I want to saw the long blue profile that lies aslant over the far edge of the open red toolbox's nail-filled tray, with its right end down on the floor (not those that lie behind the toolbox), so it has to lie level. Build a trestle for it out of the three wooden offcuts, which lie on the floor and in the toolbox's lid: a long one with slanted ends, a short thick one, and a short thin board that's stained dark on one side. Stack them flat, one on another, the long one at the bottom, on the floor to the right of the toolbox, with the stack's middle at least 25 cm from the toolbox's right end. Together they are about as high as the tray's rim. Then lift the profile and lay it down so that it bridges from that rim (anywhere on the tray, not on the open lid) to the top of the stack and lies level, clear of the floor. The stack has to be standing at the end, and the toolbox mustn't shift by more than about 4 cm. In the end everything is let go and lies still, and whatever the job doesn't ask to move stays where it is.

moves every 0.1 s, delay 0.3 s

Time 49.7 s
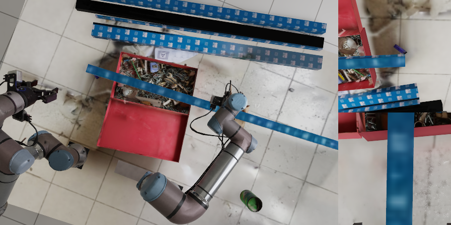C587 R574824274500600500530500595088 L375748293519588544407502536088

done
